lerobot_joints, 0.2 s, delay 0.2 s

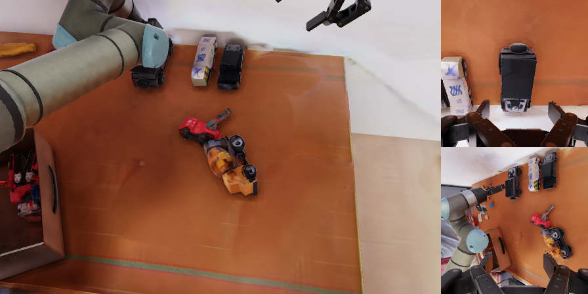R joints 86 -87 83 -84 -45 182, 527 -98 424, 3 71 -71, -10 -70 -71, 75. L joints 69 -60 87 -139 -84 -13, 762 267 154, 39 -3 -92, 11 99 1, 86. Camera -7 -16 856, 52 7 -85, 4 -100 -5
{"right_j1.pos": 85.7, "right_j2.pos": -87.4, "right_j3.pos": 83.2, "right_j4.pos": -84.4, "right_j5.pos": -44.6, "right_j6.pos": 182.5, "right_grip.pos": 86, "left_j1.pos": 69.1, "left_j2.pos": -60.4, "left_j3.pos": 86.5, "left_j4.pos": -138.9, "left_j5.pos": -84.0, "left_j6.pos": -12.7, "left_grip.pos": 98}

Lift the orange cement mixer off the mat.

{"right_j1.pos": 91.1, "right_j2.pos": -86.3, "right_j3.pos": 88.8, "right_j4.pos": -93.7, "right_j5.pos": -52.1, "right_j6.pos": 184.0, "right_grip.pos": 85, "left_j1.pos": 69.0, "left_j2.pos": -60.5, "left_j3.pos": 86.5, "left_j4.pos": -138.9, "left_j5.pos": -83.9, "left_j6.pos": -12.7, "left_grip.pos": 97}
